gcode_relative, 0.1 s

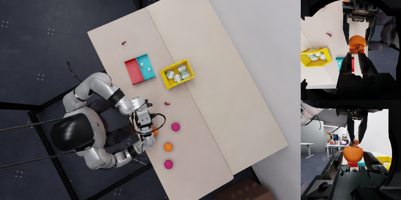R 257 -25 153, 16 95 26, 99 -17 2, 49. L 268 -5 189, 1 -4 -100, -100 9 -2, 16. Camera 290 -60 1077, 3 8 -100, 92 -40 0

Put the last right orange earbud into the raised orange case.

T1 G91 G1 X0.0 Y0.0 Z0.0 A0.0 B0.0 C0.0 S5.7
T2 G91 G1 X0.5 Y-0.4 Z-1.1 A0.0 B0.0 C0.0 S9.4
